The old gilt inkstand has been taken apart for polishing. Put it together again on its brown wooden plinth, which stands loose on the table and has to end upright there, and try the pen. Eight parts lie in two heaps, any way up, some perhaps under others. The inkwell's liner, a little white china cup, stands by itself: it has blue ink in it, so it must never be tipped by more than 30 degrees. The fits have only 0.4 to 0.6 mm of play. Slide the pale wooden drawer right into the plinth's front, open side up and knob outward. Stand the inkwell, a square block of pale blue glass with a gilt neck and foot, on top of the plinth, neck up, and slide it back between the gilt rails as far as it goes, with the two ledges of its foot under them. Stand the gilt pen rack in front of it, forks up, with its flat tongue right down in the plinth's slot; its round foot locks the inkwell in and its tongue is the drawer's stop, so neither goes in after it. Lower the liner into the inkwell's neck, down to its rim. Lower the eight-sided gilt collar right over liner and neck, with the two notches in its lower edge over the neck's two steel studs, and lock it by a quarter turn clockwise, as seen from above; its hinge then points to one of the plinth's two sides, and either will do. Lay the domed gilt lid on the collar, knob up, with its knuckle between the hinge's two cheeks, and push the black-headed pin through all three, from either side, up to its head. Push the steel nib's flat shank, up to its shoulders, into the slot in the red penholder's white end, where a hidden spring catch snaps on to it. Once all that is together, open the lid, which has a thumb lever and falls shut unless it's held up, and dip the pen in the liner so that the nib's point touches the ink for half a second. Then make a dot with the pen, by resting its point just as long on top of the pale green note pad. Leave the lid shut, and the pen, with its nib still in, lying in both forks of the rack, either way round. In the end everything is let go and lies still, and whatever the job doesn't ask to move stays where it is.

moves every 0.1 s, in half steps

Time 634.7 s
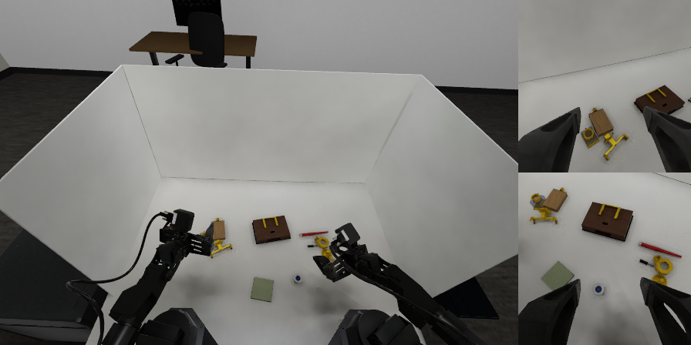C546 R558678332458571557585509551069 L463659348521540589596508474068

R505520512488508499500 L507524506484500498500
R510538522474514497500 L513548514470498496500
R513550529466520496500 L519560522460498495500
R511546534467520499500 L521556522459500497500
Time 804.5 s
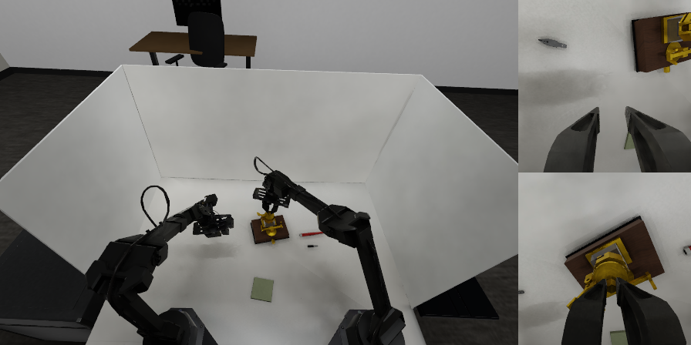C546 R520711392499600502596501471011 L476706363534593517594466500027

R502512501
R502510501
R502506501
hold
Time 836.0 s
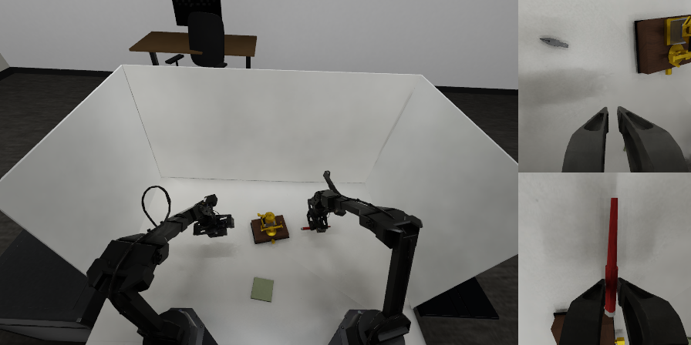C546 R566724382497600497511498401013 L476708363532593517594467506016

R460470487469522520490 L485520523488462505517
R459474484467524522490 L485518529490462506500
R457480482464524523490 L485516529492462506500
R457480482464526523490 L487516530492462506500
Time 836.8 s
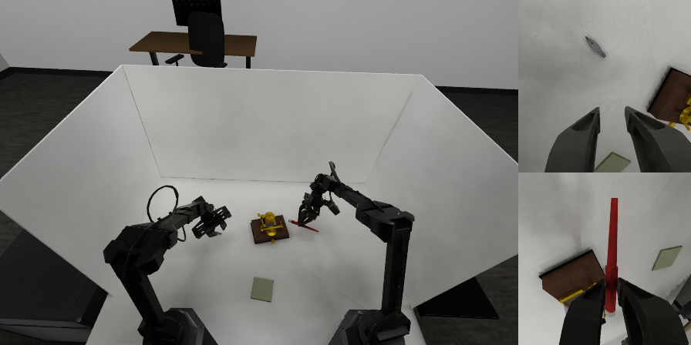C546 R550711378465588467490462408013 L469714370518597515580477555026

R455478483464524523490 L488516528490462506500
R455478483464526523490 L486516527490462506500
R452478484462526523490 L487516530492462506500
R452476484462524523490 L485516529491462508500
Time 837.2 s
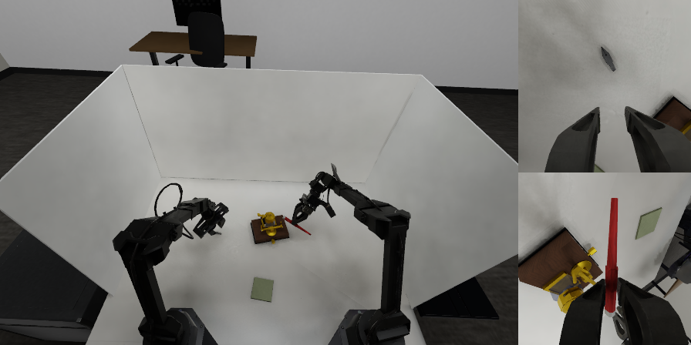C546 R542705376448574458484443419013 L466718374512599512564484575026

R452476484462524523490 L485514529490462507500
R452476484462524525490 L488514528490464506500
R454474487462526525490 L488514528490464506500
R454474487462526525490 L485516529490462506500
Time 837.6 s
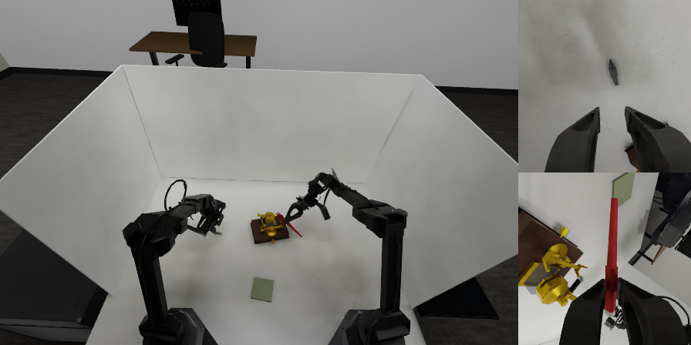C546 R534699374432557454484427433013 L464721378506600507544491589026

R455474483460524522490 L484516529490462506500
R457480482463522521490 L484514527492464506500
R469488485470516517490 L486508521495474505500
R477496487476512512490 L487514515497484503500
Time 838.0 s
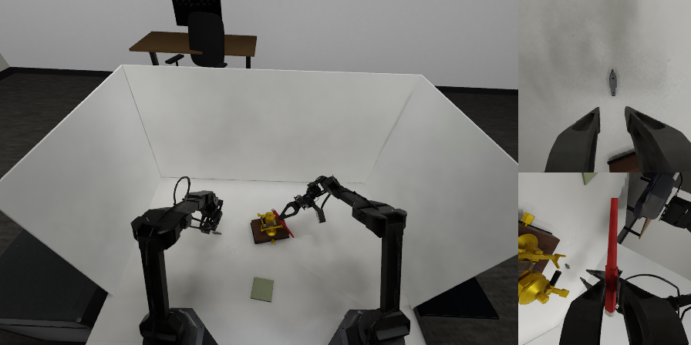C546 R528694373421542455486417447013 L463723380503600502528497596026

R479500486477510508490 L490520514499490502500
R481500486479508509490 L490522512499492502500
R483502487481506507490 L492518512501494502500
R483504487482506505490 L492516512502494501500
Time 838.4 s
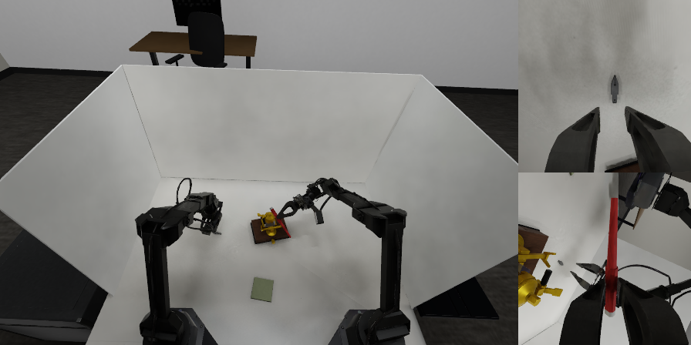C546 R526692373417536456488413452013 L462727381502600500525499597026

R485506487482506505490 L492514512
R485504485484506506490 L492514512502494501500
R485504487484506504490 L493512510502494501500
R487506488487504502490 L493508510
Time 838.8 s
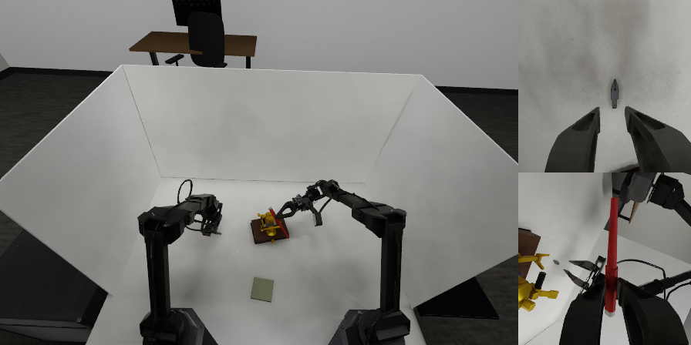C546 R524691372415531457489411457013 L462730381502600500523499597026

R490506491489502501490 L495502511
R494508492491500502490 L493500509
R494508492492500500490 L495498509
R494508492492500500490 L493498509
R494508492492500500490 L495498509
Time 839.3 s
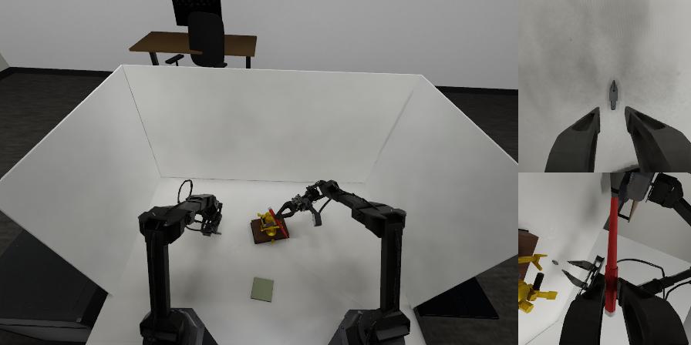C546 R524691372415531457489410458013 L462731381502600501523499597026

R496508493492500500490 L495498505
R498506493494500500490 L497498503
R499504496
hold
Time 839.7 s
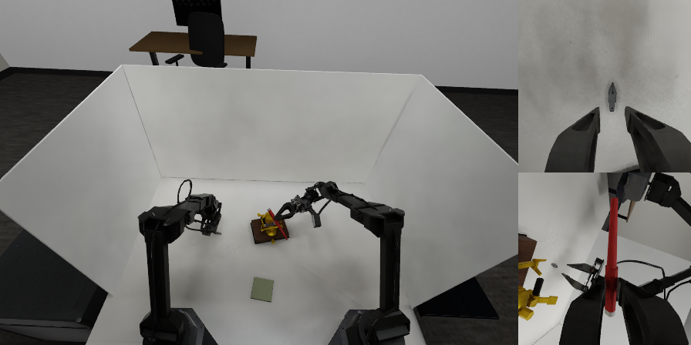C546 R523692371415529456489409460013 L461731382502600501522499598026

hold
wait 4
L499514504
L498526506500498500500
L499530504
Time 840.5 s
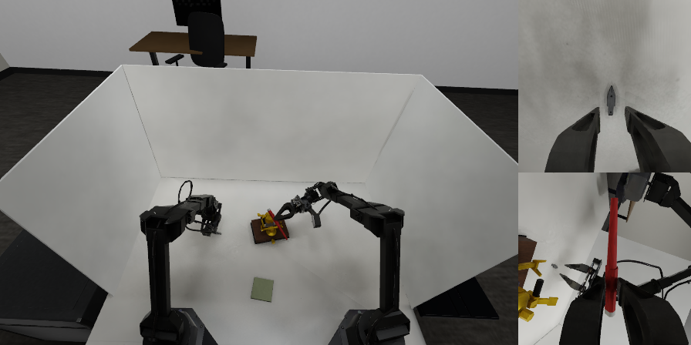C546 R523692371415529456489409461013 L461733383502600501521498598026

L499524502
L500520500
L499518502
L500518500
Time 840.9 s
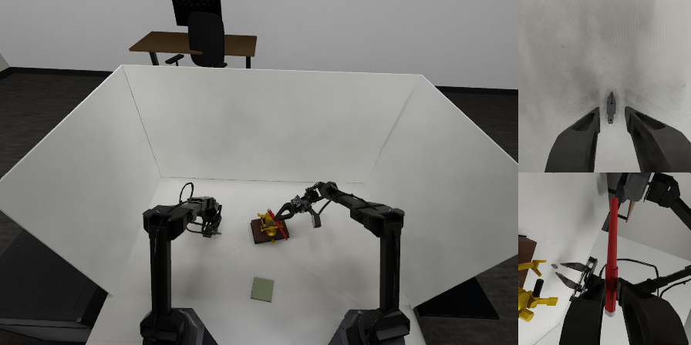C546 R523692371415529456489409461013 L461737383502600501521499598026

L500518500
L501518498
L501514498
L501508498
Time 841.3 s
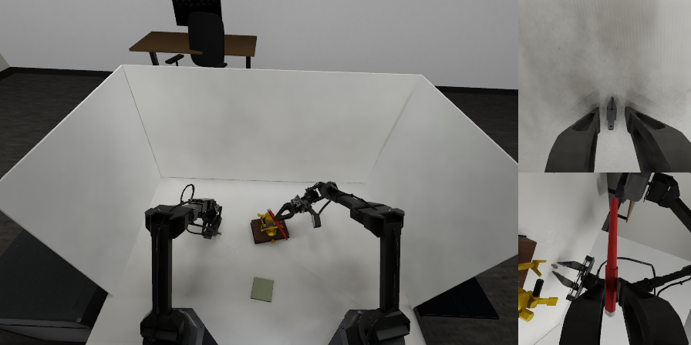C546 R523692371415529456489409461013 L461739383502600501521498598026

L501504498
hold
hold
L501502498498500501474
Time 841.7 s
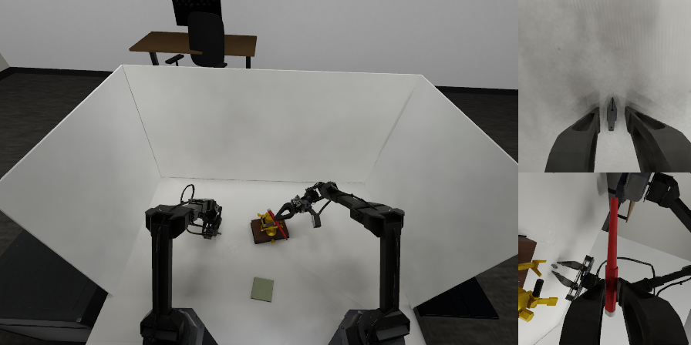C546 R523692371415529456489409461013 L461739383502600501521499598019

L501502498498500501474
L501500498500500500487
L502500499500500500490
L501500496498502499490
L501500496498500499490
L502476499
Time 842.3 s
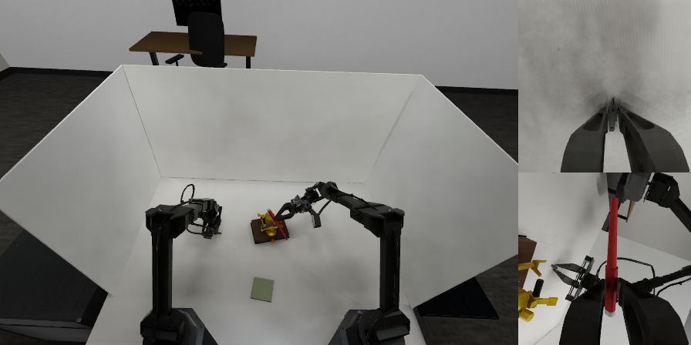C546 R523692371415529456489409461013 L460739383501600500521499598010

L502452499
L503428503
L502416507
L504438507
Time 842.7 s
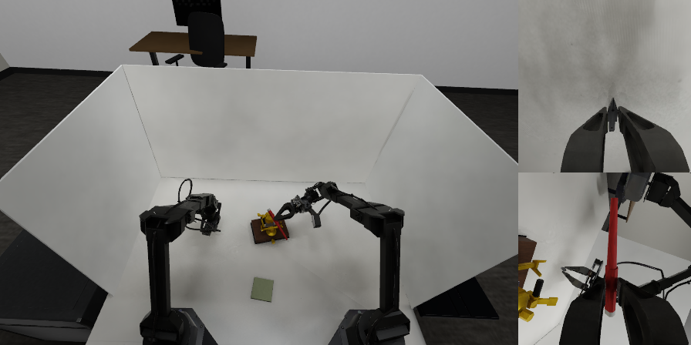C546 R523692371415529456489409461013 L460730382501600499521501598010

L504464507
L502480507
L502484507
L502484509
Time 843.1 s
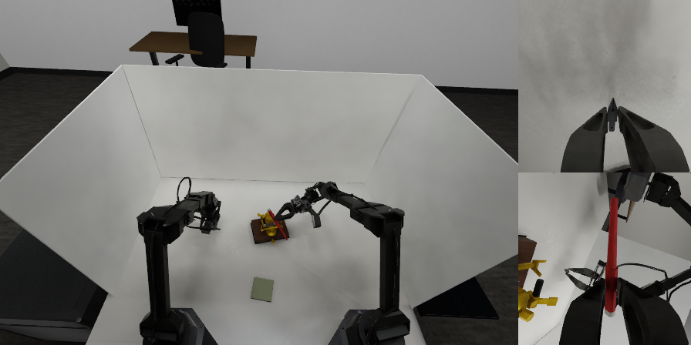C546 R523692371415529456489409461013 L460728382501600499521500598010

L502488507
L503492505
L501496502
hold
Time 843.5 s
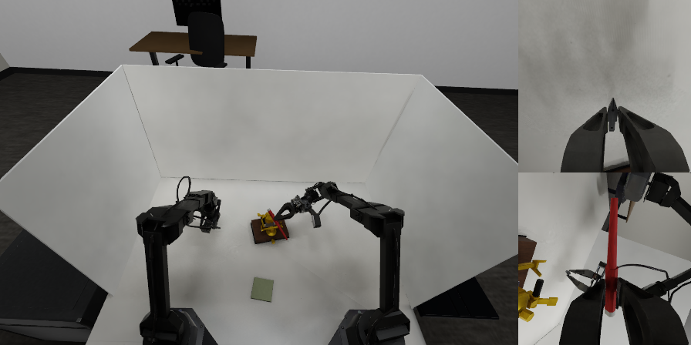C546 R523692371415529456489409461013 L460727383502600500520499598010

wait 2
R502496494487502502490 L525484499501512490490
R499490489474504505490 L551468496501522482490
R501494490476502504490 L547470495502518484490
R501492488474502505490 L558466494503520482490
